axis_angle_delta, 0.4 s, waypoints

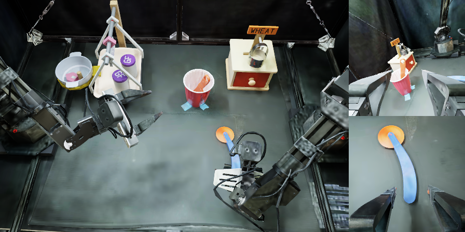R -133 -184 57, 69 -11 -71, -13 -99 3, 46. L -33 61 228, 52 -85 -3, -81 -48 -33, 54. Camera -427 -3 812, 52 1 -85, 3 -100 0

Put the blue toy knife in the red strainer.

right position: -2.7 0.3 -0.9; rotation: 0.98 0.13 0.17 2.4; gripper: 4.5
left position: 0.0 0.0 0.0; rotation: -0.33 0.81 0.48 0.1; gripper: 5.4
